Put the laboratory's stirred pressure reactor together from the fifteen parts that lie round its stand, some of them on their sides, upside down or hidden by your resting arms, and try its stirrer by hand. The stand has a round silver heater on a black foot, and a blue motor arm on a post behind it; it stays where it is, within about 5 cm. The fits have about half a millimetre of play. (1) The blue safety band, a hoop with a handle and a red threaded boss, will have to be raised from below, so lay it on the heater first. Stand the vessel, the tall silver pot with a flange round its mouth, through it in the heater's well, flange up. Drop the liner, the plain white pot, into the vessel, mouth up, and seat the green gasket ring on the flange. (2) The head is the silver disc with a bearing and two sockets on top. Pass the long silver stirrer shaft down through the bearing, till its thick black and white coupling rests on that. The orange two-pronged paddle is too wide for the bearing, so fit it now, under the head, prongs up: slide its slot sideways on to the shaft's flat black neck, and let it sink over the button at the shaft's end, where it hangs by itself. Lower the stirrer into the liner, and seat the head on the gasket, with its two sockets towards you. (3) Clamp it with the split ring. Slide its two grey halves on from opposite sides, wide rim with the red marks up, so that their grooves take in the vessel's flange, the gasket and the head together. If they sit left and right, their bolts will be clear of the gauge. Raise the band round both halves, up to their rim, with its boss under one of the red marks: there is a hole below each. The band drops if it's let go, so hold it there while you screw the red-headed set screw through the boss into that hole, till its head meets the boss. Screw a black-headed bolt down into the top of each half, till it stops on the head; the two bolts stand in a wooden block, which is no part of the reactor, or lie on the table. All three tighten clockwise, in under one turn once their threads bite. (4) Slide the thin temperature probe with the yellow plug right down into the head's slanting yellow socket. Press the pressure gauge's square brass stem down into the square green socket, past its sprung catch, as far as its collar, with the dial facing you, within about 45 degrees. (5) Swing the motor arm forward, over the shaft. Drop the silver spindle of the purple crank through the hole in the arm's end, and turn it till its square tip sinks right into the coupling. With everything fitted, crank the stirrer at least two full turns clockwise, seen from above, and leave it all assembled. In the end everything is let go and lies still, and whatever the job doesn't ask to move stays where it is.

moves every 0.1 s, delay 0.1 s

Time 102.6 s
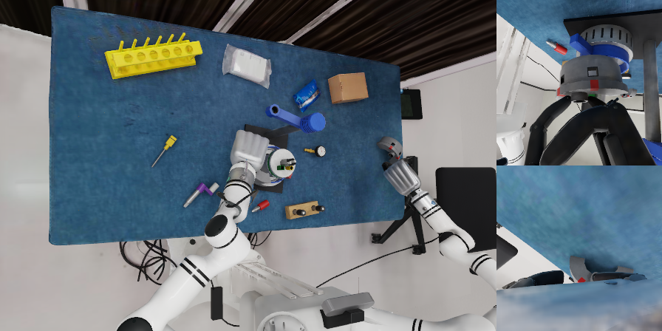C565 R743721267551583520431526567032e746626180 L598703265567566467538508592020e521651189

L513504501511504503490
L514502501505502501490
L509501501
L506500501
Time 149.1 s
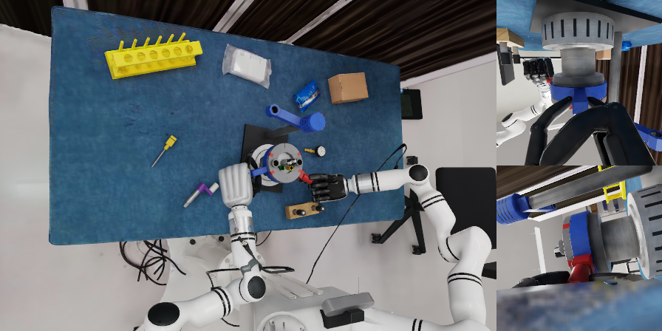C565 R644711257410481540472594482019e718648212 L603712261592522534466499594017e533668183

hold
R501500500500501500518
R501500500500501500518
R501500500500500500514
R498500498499499500505
R497500498
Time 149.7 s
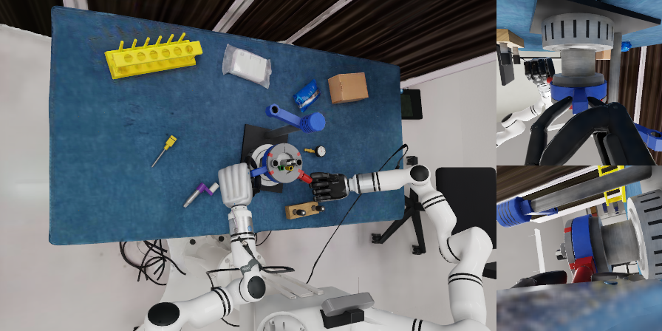C565 R644711258411481541472594482026e718648212 L603712260592522534466499594017e533668183

R498500498
hold
R500500499507500497500
R500501499514501493500
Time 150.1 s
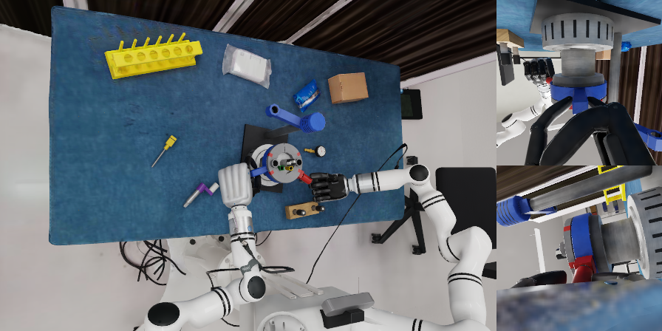C565 R643711258410481540473595485026e721647210 L603712260592522534466499594017e533668183

R502500499523501489500
R502500499529501486500
R502499498529501486500
R501498497527500488500
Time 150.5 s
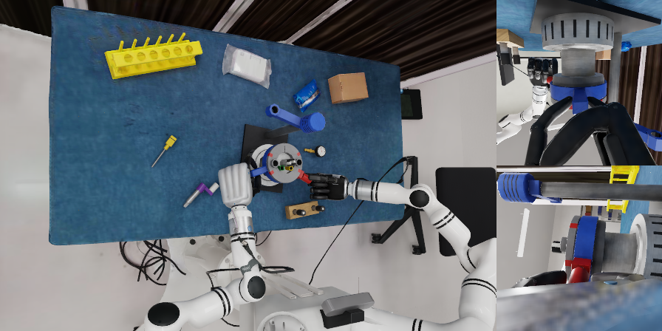C565 R644712258409483537491597521026e730640205 L603712261592522534466499594017e533668183

R500498496520498491500e506478502
R498498495514497493500e504496496
R499500497514498493500
R500500497516498492500
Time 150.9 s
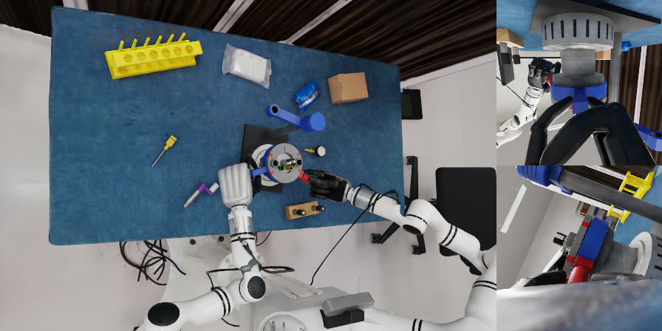C565 R644711258407485533501590544026e734638201 L603712261592522534466499594017e533668183

R500500499519501491500
R500500499522502490500
R499500499525502489500
R499500499526502488500
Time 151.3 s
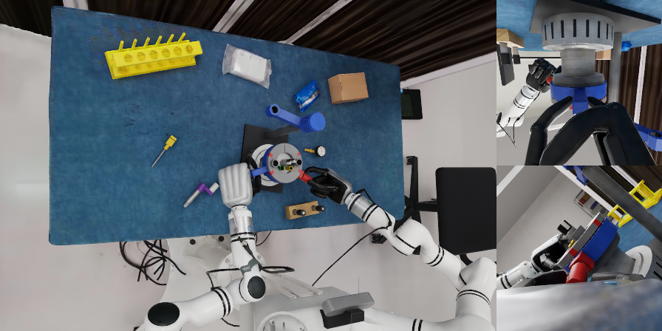C565 R645712257405489528513570570026e732656184 L603712261592522534466499594017e533668183

R499501499525503489500
R498502498524503490500
R498502498519502492500e471524458
R499503498515501493500e476515470
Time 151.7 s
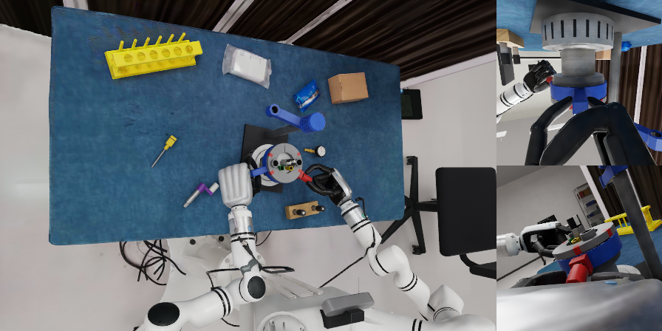C565 R645711258404493529524539589026e722672164 L603712261592522534466499594017e533668183

R499503498510500494500
R499504498506501497500
R500502499503500499500
R501502499e501499501
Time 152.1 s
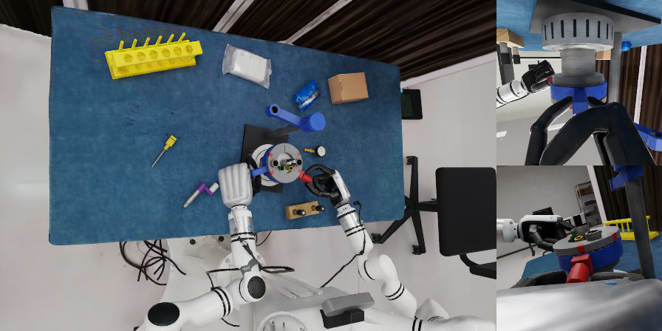C565 R644712257404495528525527593026e716675156 L603712261592522534466499594017e533668183

hold
hold
hold
hold
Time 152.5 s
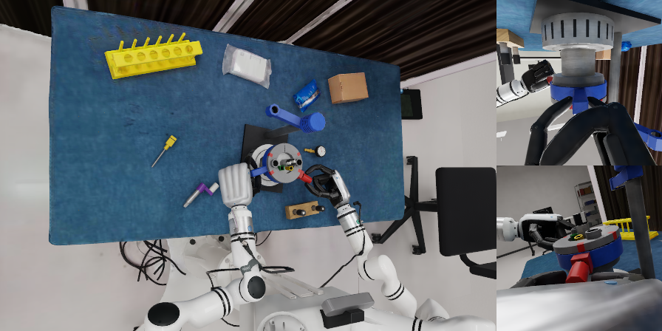C565 R645712257404495528526527593026e716675156 L603712261592522534466499594017e533668183

R500500500500500500471
R500500500500500500471
R500500500500500500486
R500500500500500500486
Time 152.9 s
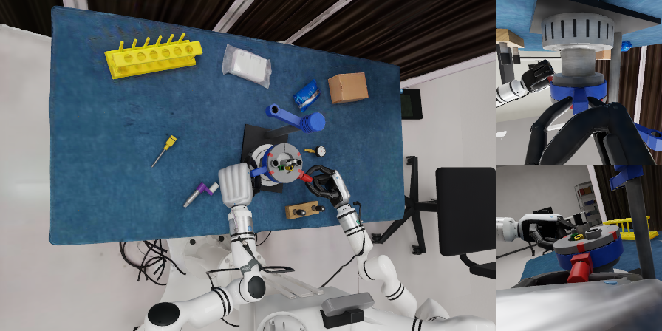C565 R644712257404495528526527593019e716675157 L603712261592522534466499594017e533668183

R500500500500500500486
R499498500499501496490
R499496499499503493490
R499496499495503496490
R499496500490502500490e517491531
R499497501484500506490e527482544
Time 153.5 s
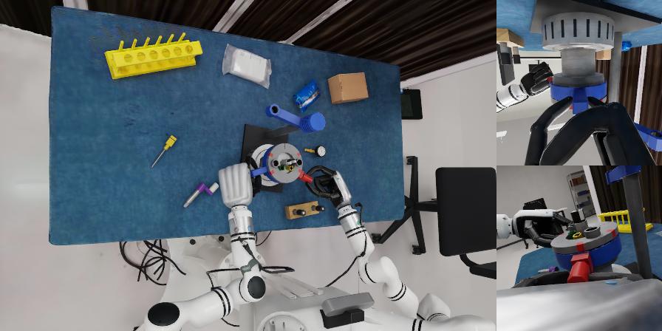C565 R644711257405503531531533589019e720673164 L603712260592522534466499594017e533668183

R499497501480499510490
R499497501477499512490
R500497502476499512490
R500497502476499512490
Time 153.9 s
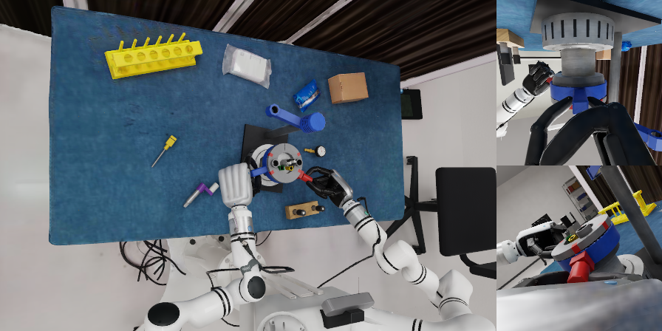C565 R644711257405498531522565572018e729662182 L603712260592522534466499594017e533668183

R500497503476500512490
R500497503476500513490
R500497503477500513490
R500497504477500513490e499455534
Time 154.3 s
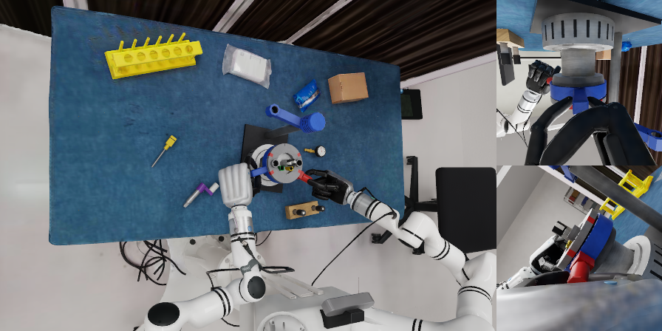C565 R644711257406493532508589544018e733647197 L603712260592522534466499594017e533668183

R500498504476501513490e493471528
R501498505475502513490
R500499505473503514490
R500500504473502514490
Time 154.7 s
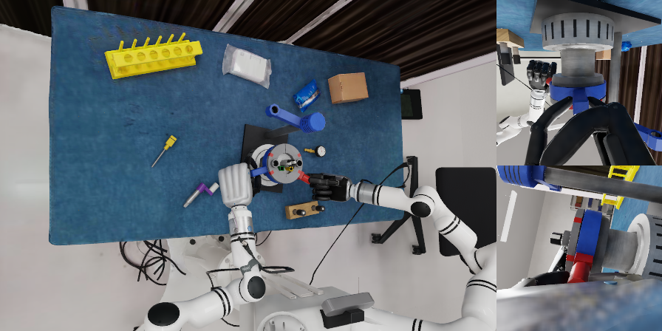C565 R644711257407489534492599510018e729641206 L603712260592522534466499594017e533668183

R500500504474502513490
R499500504479502511490
R499500503484502508490
R500500503492502504490
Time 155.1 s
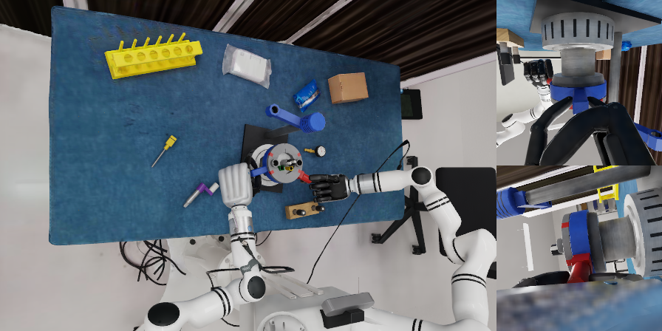C565 R644711257409487539477595480018e720647212 L603712261592522534466499594017e533668183

R500500503
R500500503
R500499503
R500499503
R500499503
R500499502
R501500502
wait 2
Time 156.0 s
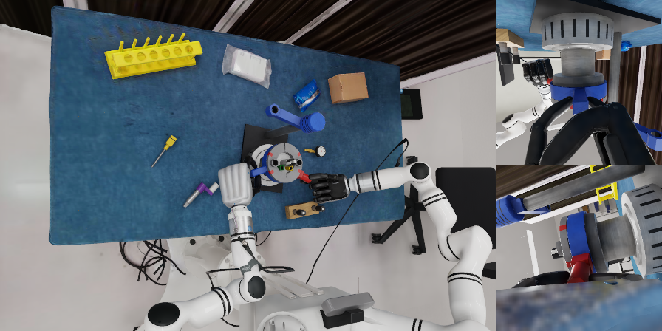C565 R644711257409486540476595478018e717648213 L603712261592522534466499594017e533668183

hold
hold
R500500501500500500518
R500500500500500500518
R500500500500500500514
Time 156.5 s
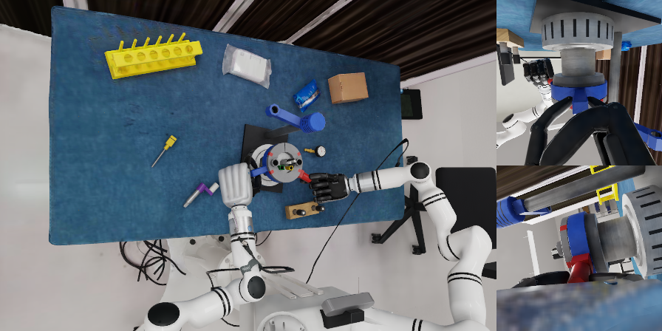C565 R644711259410486541476595479024e717648213 L603712260592522533466499594017e533668183

R499500496499499500505
R499500496
R499500497
hold
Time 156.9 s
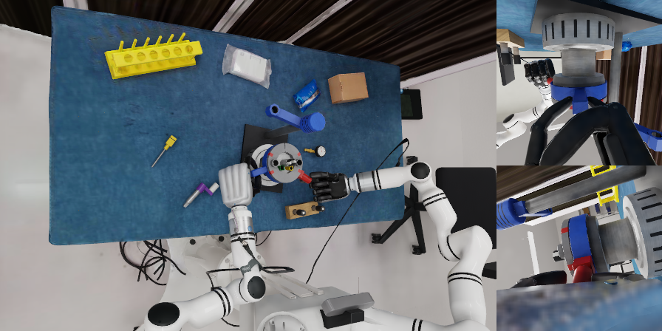C565 R644711258410486541476595479026e718647213 L603712260592522533466499594017e533668183

R500501499504501498500
R500501499508503495500
R500500499514506492500
R500499499519507490500
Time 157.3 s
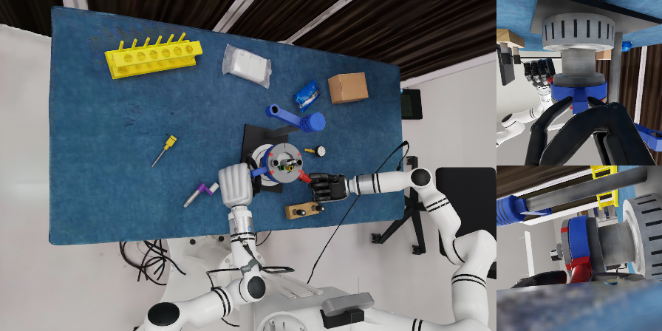C565 R644712258411488545482598489026e724644209 L603712260592522533466499594017e533668183

R499498497521506489500
R499498497521506489500
R498497496517504491500
R496496494513501493500
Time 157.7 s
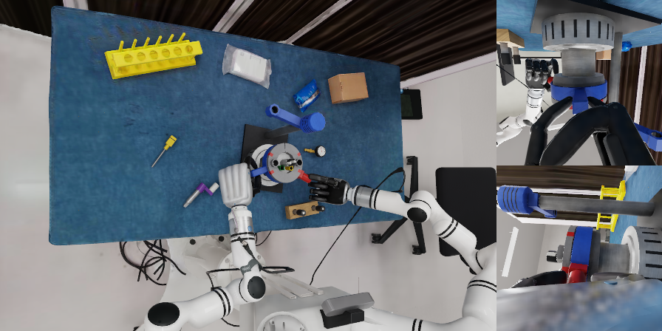C565 R645712259416489552497599516026e732638203 L603712260592522533466499594017e533668183

R496497496512501494500e504507492
R496499496512501494500e504526482
R497500497513504493500
R496499497515506492500
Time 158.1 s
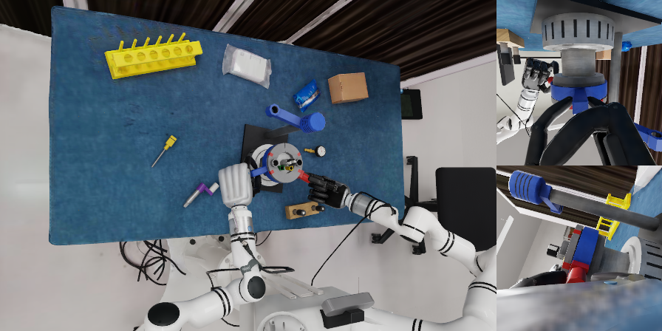C565 R645712258417488554508594534026e733643199 L603712260592522533466499594017e533668183

R495499497516506492500
R495499497515506492500
R496499497513506493500
R496500496511505495500
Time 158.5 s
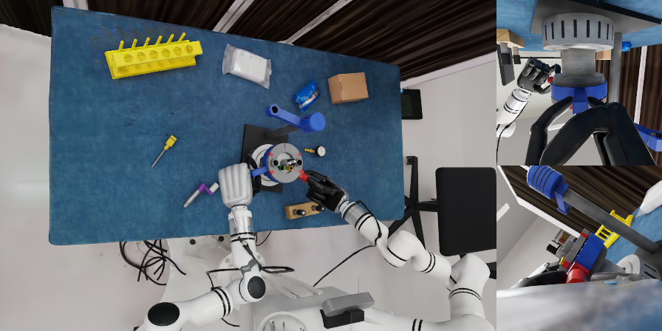C565 R644711258420485558523582553026e729659189 L603712260592522533466499594017e533668183

R497501497507504496500
R497501498504503498500
R497499499
R498500499
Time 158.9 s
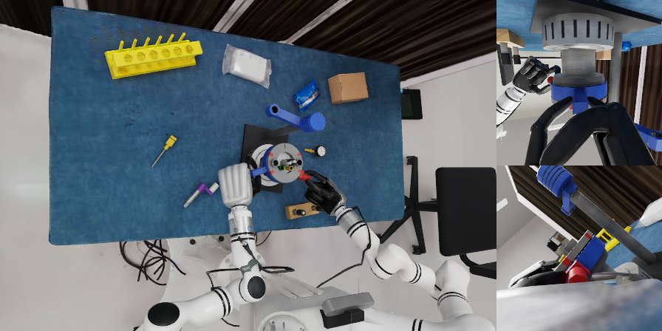C565 R644711258422484560528577558026e725666184 L603712260592522533466499594017e533668183

hold
hold
R499500499500500500471
R500500499500500500471
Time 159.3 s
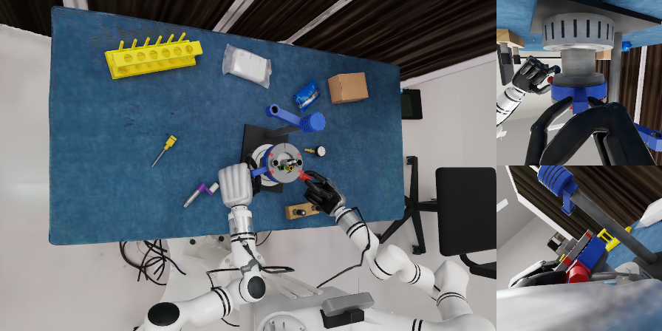C565 R643712257422484560528577558019e725666184 L603712260592522533466499594017e533668183

R500500500500500500486
R500500500500500500486
R500500500500500500486
R500498500501500498490
R500497500501501496490
R500497500496501499490
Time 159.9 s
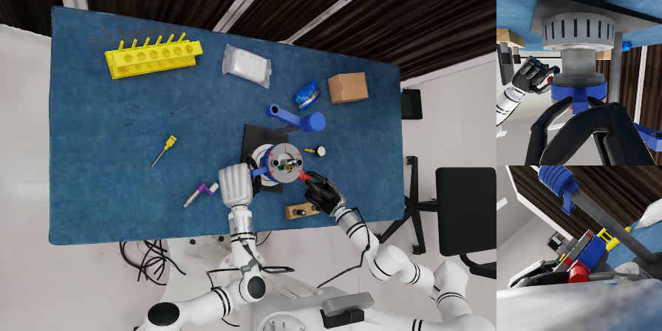C565 R644711257422485561531575558019e725666185 L603712260592522533466499594017e533668183

R499497500491500503490
R499497501487500506490
R500497501485500507490
R500497502484499508490
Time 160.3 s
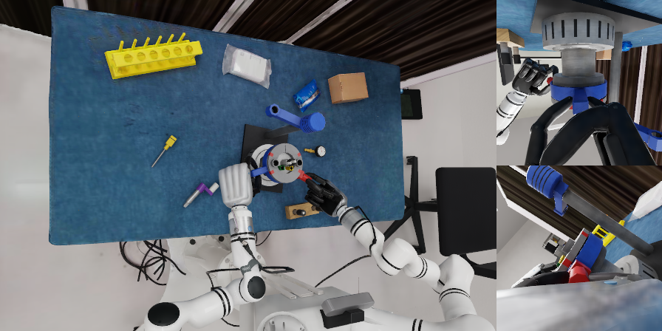C565 R643711257423491564525587543019e726661191 L603712260592522533466499594017e533668183

R500497502484499508490
R500497503484500509490
R500498503484500509490
R500498503484500509490e506474516
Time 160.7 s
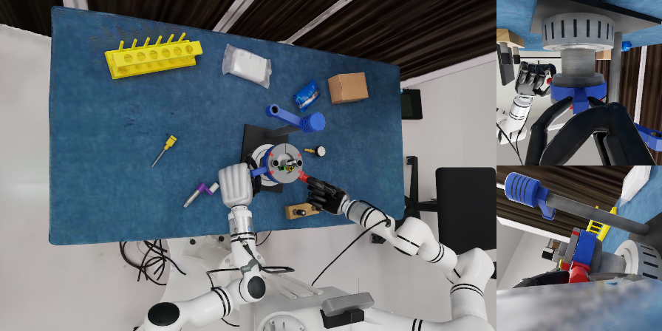C565 R643711257423498564514597520019e729652198 L603712260592522534466499594017e533668183

R501497503484501509490e503477516
R501497503484501508490
R501498503483500508490
R501498504483500509490
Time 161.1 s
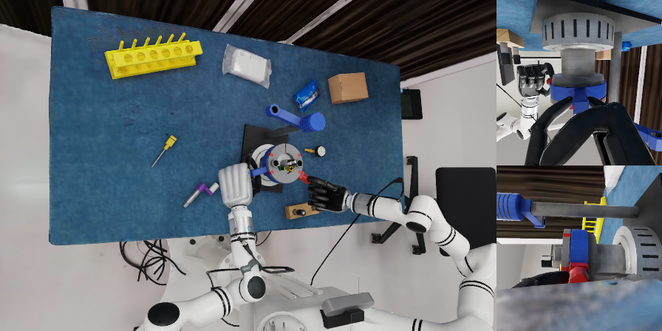C565 R643711257423505563502600496019e729645203 L603712260592522533466499594017e533668183

R500498504483501509490
R500499504483502509490
R501499504483502509490
R501499503483502509490
